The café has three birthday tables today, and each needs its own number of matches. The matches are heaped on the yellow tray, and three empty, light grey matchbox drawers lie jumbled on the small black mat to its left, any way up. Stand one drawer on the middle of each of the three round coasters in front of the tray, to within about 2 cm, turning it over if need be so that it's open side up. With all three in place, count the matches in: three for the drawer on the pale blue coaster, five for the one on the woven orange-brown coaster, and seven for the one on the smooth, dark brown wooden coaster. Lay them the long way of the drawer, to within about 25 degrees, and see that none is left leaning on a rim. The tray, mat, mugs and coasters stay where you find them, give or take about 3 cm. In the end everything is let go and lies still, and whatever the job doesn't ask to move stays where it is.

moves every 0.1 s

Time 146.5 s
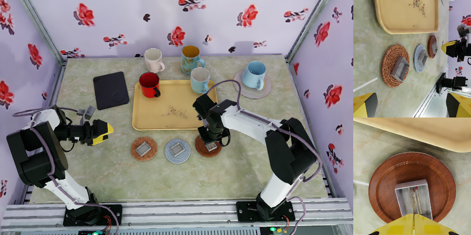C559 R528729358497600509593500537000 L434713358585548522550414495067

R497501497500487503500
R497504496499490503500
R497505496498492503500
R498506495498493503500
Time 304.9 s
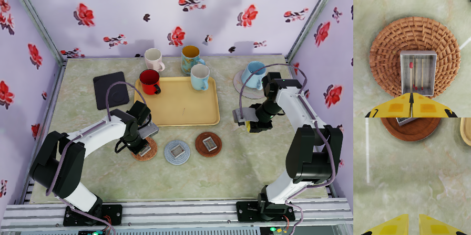C559 R564713361475597496486501599009 L459732352506599510569503428000

L501500502
L501500502
hold
hold
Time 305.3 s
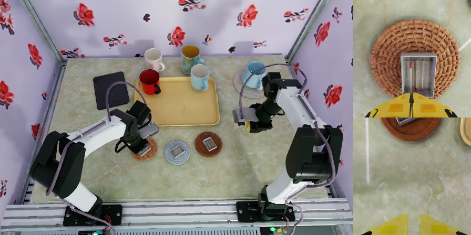C559 R564713361475597496486501599009 L460732352507599510569503427000

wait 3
L500503498498500501500
L500507497497501502500
L502509498496501502500
L504508500497501502500
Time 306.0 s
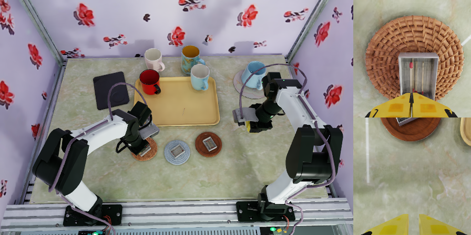C559 R564713361475597496486501599009 L459735351505600507569502427000

L505503502
L505499504
L505496505
L505496505
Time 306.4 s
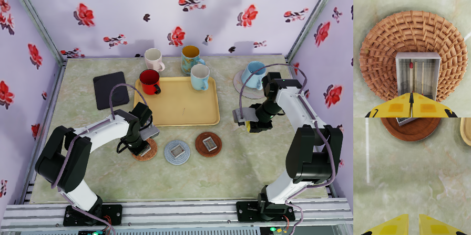C559 R564713361475597496486501599009 L459736351504600505569501427000

L505495505501500499514
L505495505501500499509
L506485507505500497506
L506476508508500495500
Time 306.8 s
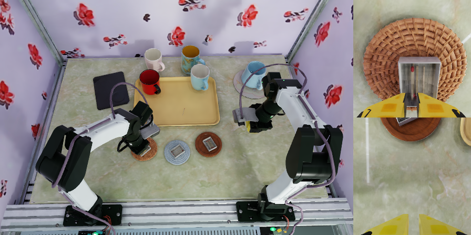C559 R564713361475597496486501599009 L460735352505600506569501427010

L515476517509496494500
L524474527510493493500
L526479527509491494500
L527489528506489496500
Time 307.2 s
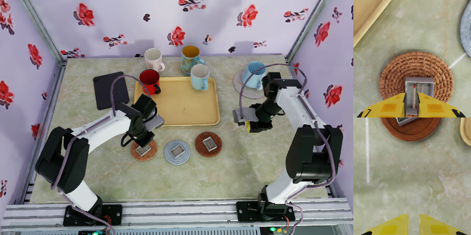C559 R564713361475597496486501599009 L467729359510598516571504430010

L526499528503487498500
L529501533502485498500
L521499527503487498500
L521497528504486498500
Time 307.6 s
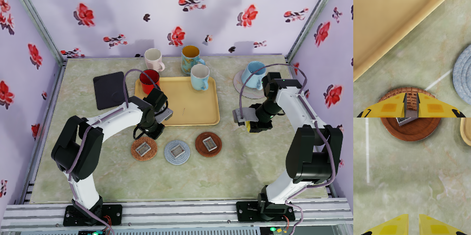C559 R564713361475597496486501599009 L476730367512598517578501438010

L522497529504485499500
L528498535504484499500
L520499526503487500500
L517500524502487500512
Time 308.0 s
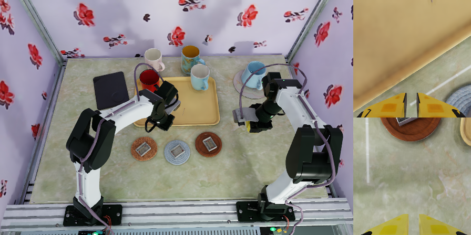C559 R564713361475597496486501599009 L485729377513597521584500447012

L518500526502486500512
L524500531502484500507
L516501522501487501500
L515502520500487502500
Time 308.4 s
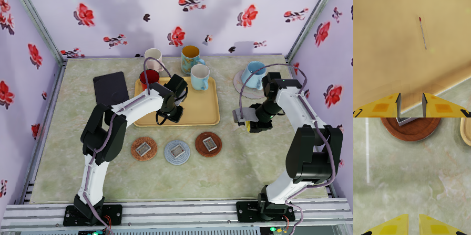C559 R564713361475597496486501599009 L493729386515596525589498455021

L514502521500486502500
L517502525501486502500
L514504520500487502500
L504504510499490503500
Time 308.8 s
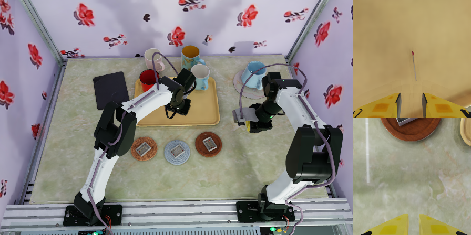C559 R564713361475597496486501599009 L501729394514595527593497464021

L500508506499491504500
L498510505498492505500
L500512507499493505500
L500512505499494505500
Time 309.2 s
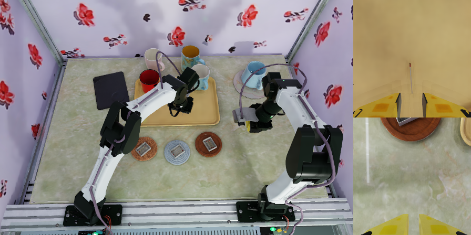C559 R564713361475597496486501599009 L503731397513595527595496469021

L498511503498494505500
L499509504499494505500
L499508504499494504500
L498509503499495505500
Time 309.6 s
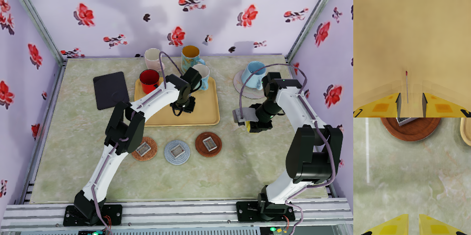C559 R564713361475597496486501599009 L505733399511596526596497473021

L496508502499496505500
L495507501499496505500
L493505499500497505500
L493504499500497504500
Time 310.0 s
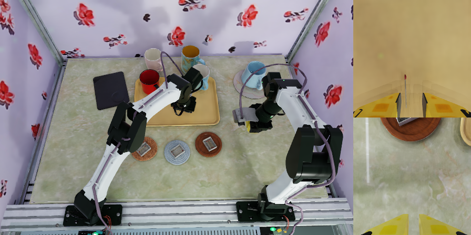C559 R564713361475597496486501599009 L506734399510596526597497474021

L494504499500497504500
L494504499500497504500
L494503499500498504500
L496503499
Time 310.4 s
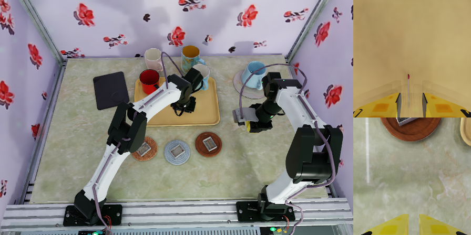C559 R564713361475597496486501599009 L505735399507596526597499476021

L498502500
hold
hold
hold
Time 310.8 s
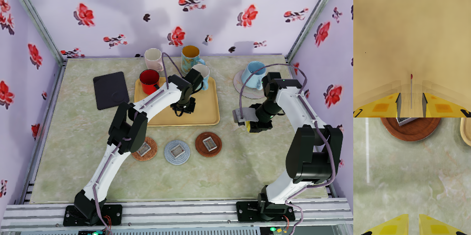C559 R564713361475597496486501599009 L504736399505596526597501476021

L501498501
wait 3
L500502499
L499505498499501500500
L498509497498501501500
L498512496497500502500
L497517495496500502500
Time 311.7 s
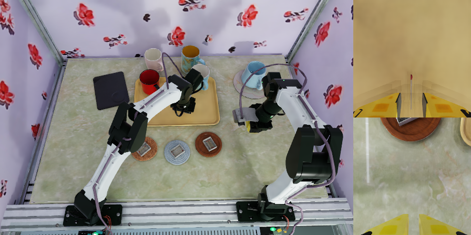C559 R564713361475597496486501599009 L504736399505597526597501476021

L497520495496501503500
L498514496497501502500
L499508497
L499505498
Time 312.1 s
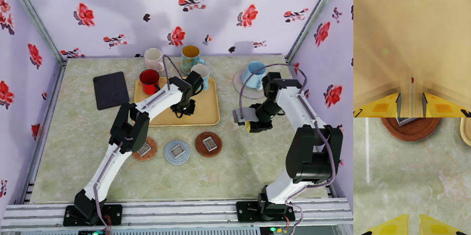C559 R564713361475597496486501599009 L504739399504597524597502476021

L499505498
L499505498
L499505498
L499505498499500500479
L499504498499500500479
L499504498499500500493
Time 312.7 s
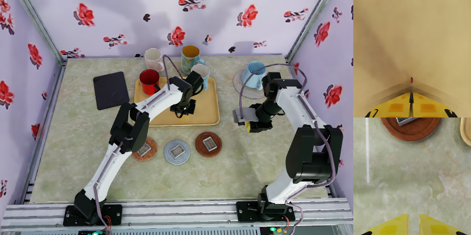C559 R564713361475597496486501599009 L504739399504597524597502476000

L499503497
L499496498500500500500
L500490499501500499500
L499480501503500497500
L499471502504500496500
L495470499503500497500
L492469497503500497500
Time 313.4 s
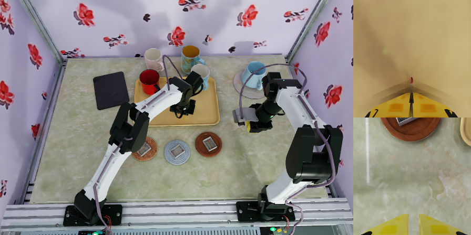C559 R564713361475597496486501599009 L503739398504597524597502476000

L492468497503500497500
L493467498504500497500
L495466500504500497500
L494465499504500496500
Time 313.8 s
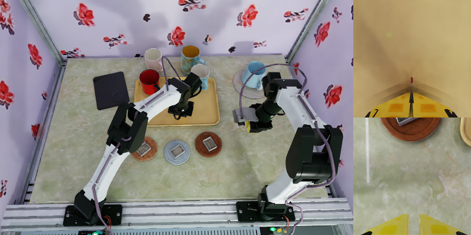C559 R564713361475597496486501599009 L501739396502598522597503476000

L493464500505500496500
L494465500505500496500
L497466504505500496500
L499468506505500496500
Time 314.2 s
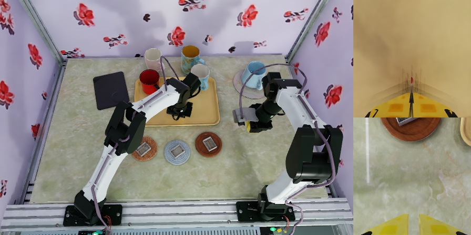C559 R564713361475597496486501599009 L500738394502598521597504476000

L499469506505500496500
L499469507505500496500
L499469507505500496500
L499471506505500496500
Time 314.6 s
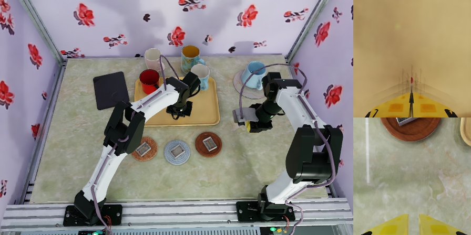C559 R564713361475597496486501599009 L500735394503597522597503476000

L500475506505500496500
L501485504503500497500
L501498501
L500506499
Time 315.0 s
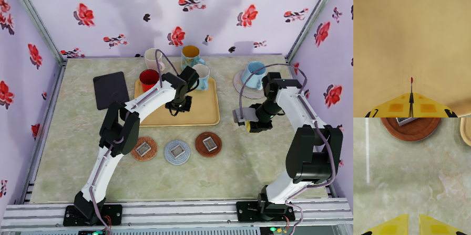C559 R564713361475597496486501599009 L500728396506596527597501476000

L500508498
L500508498
L500507498
L500507498
L500507498
L500507499
L500505500
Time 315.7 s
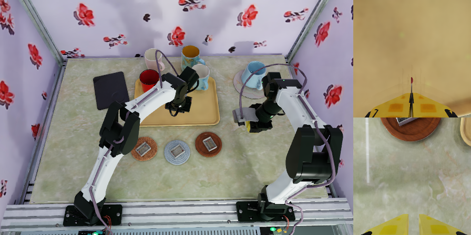C559 R564713361475597496486501599009 L499729395506596526597501476001

L500504500
L500504500
L494504493501503500500
L488503486502506500500
L480497477505510498500
L481477480511513493500
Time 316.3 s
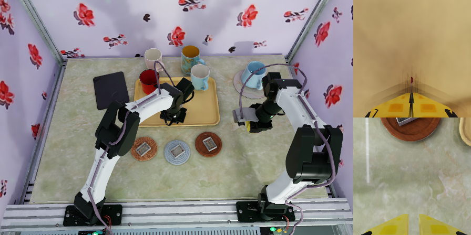C559 R564713361475597496486501599009 L492738386502598520595504470001

L484465484515514490500
L483470481514516491500
L484480480513517492500
L484482480513517492500
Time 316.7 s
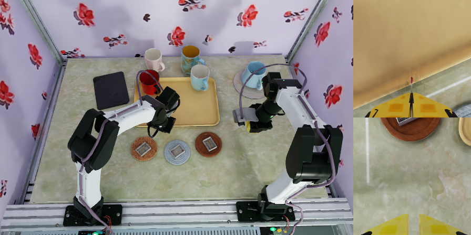C559 R564713361475597496486501599009 L482734375509596526590502457001

L485480483514516491500
L486477483515517491500
L486477483515517491500
L485479482515517491500
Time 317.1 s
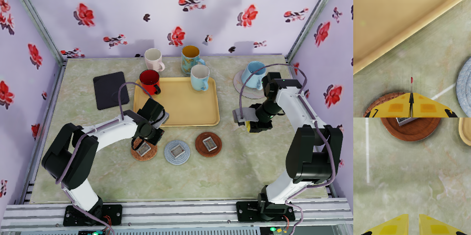C559 R564713361475597496486501599009 L473733364518594530583502445001

L486481483514516492500
L488482485513515492500
L493482490512514493500
L497488494509511494500
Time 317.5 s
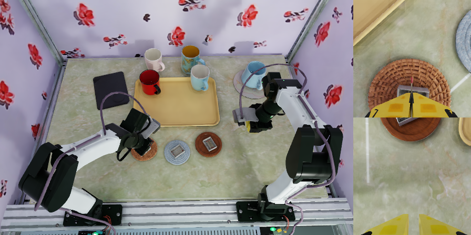C559 R564713361475597496486501599009 L467732357525591534577503436001

L500493497506509496500
L501496498504507497500
L501495499504506497500
L502494499504504496500
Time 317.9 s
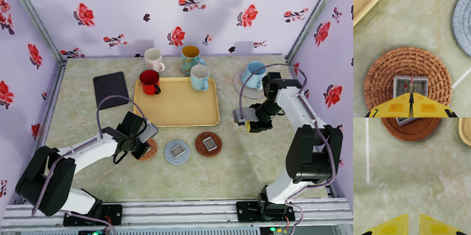C559 R564713361475597496486501599009 L464734354527591531572503431001

L502493500504504496500
L502493501504503496500
L502493501504503497500
L503493502504503497500
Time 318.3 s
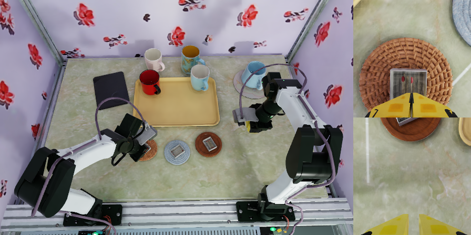C559 R564713361475597496486501599009 L463735352527592530570502429001

L504491504505503496500
L505489505505502496500
L505489505505501496500
L506488506505501496500
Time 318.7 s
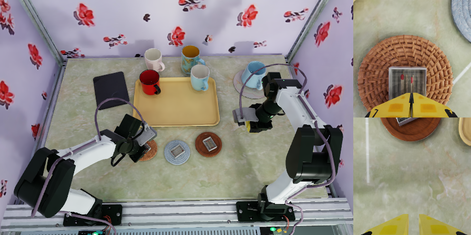C559 R564713361475597496486501599009 L463736352528591530570502428001

L506489506505501496500
L505491505504501496500
L503494503502501498500
L502497501
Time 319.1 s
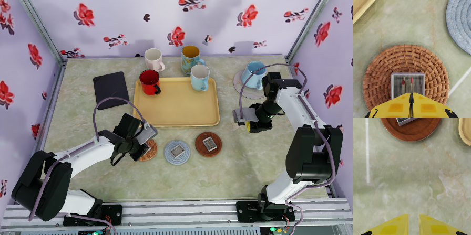C559 R564713361475597496486501599009 L464733353531589533569503428001

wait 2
L500503500
L499506498498499501500
L498508497497499501500
L495511494496499502500
L496511495496499502500
L496510495497499502500
L497508496497500502500
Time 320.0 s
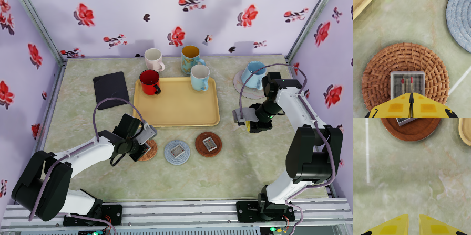C559 R564713361475597496486501599009 L464734352531590532569502428001

L497508496497499502500
L497508497497499502514
L497507497497499502509
L499497500501499500506
L500486503505499497500
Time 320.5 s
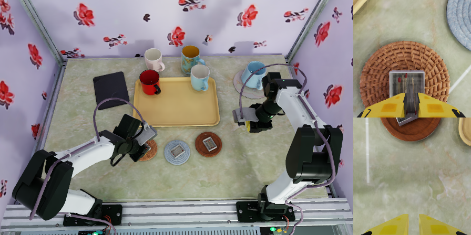C559 R564713361475597496486501599009 L464734352530590531569502428010

L489476506505494497510
L477467508504489498510
L466468507499484500519
L461471505494482502514
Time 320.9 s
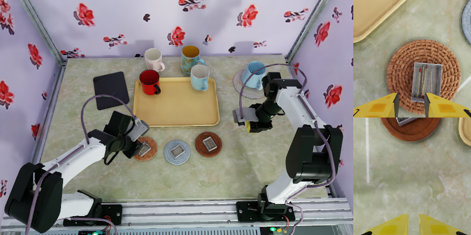C559 R564713361475597496486501599009 L456727355528588538576503436028

L467476504493484502508
L465478501492483503515
L466479499492484503514
L466478499493484503508
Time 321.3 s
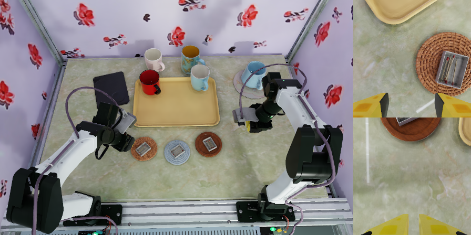C559 R564713361475597496486501599009 L446722357521591535586500449045

L476481499496488503500
L480484497496490503514
L482485497496491503514
L481483500497490502508
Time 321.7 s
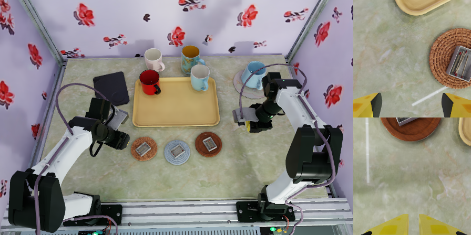C559 R564713361475597496486501599009 L440719357517593533590499457059

L482484501498491502500
L485487500498492503500
L487488499498493503500
L488488500498494503500
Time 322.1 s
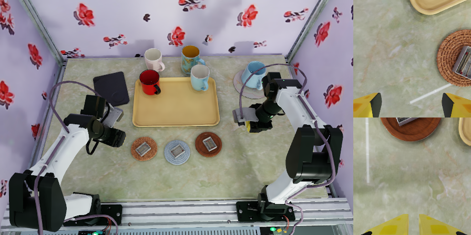C559 R564713361475597496486501599009 L436717357514594532593499462059

L487489501498493503500
L487489501497493503500
L489492500497494502500
L492493499498496502500
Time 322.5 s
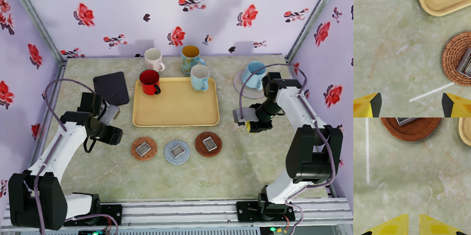C559 R564713361475597496486501599009 L434716358513594532594499466059

L494495498498497502500
L496495499499497502500
L496495499499497502500
L496495500499497502500
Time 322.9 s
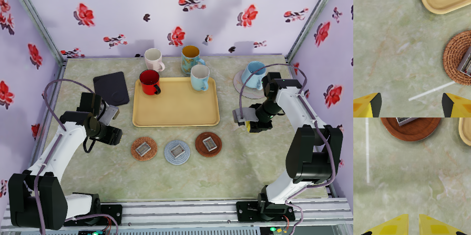C559 R564713361475597496486501599009 L433715358512594531594499467059

L497495500
L498496500
L499499499
hold
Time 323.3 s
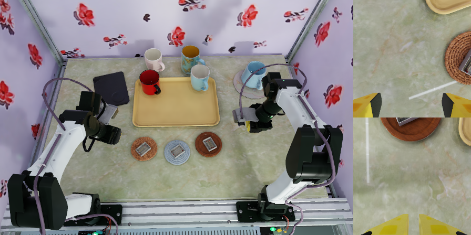C559 R564713361475597496486501599009 L433714358510595531595500469059

hold
hold
hold
hold
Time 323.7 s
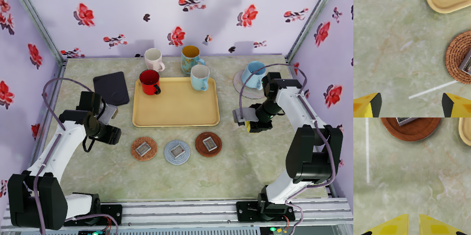C559 R564713361475597496486501599009 L433714358510595531595500469059

hold
hold
hold
hold
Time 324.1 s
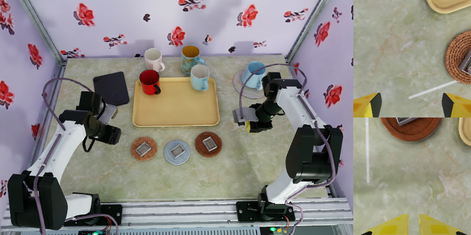C559 R564713361475597496486501599009 L433714358510595531595500469059

hold
hold
hold
hold
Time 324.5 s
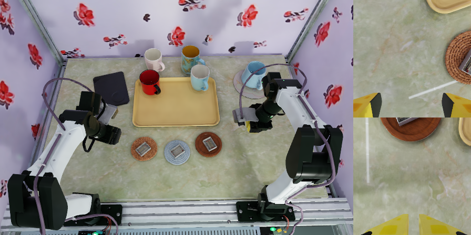C559 R564713361475597496486501599009 L433714358510595531595500469059

done
